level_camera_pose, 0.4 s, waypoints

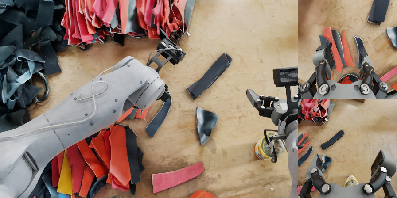R 297 821 260, -10 57 81, 99 2 12, 121. L 24 952 303, 20 94 27, 76 2 -64, 61. Camera 1025, 0 96 27, 100 0 0
R574705315490557581599502512121 L506738326520594527576502436061

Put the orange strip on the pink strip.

L471741315511598514572502431062
